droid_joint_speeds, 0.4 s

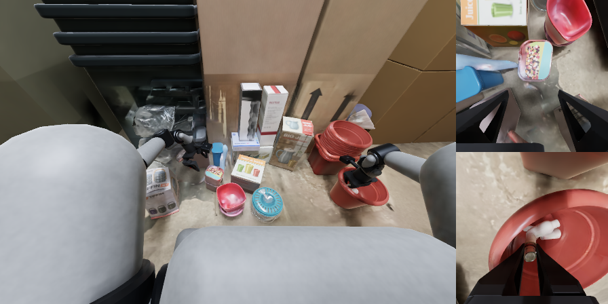R joints -24 62 -31 -76 40 56 -21, 431 -506 140, 11 -9 -99, 16 -98 10, 20. L joints -27 34 -24 -74 -22 -14 -83, 536 189 172, -14 -41 -90, -95 33 0, 89. Torso joints 17. Base. Camera 66 59 736, 70 0 -72, 0 -100 1

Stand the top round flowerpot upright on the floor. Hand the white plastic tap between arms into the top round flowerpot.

[0.02, 0.01, 0.00, 0.00, 0.01, -0.02, 0.01, 0.60, 0.00, 0.00, 0.00, 0.00, 0.00, 0.00, 0.00, 0.01, 0.000, 0.000, 0.000, 0.000]
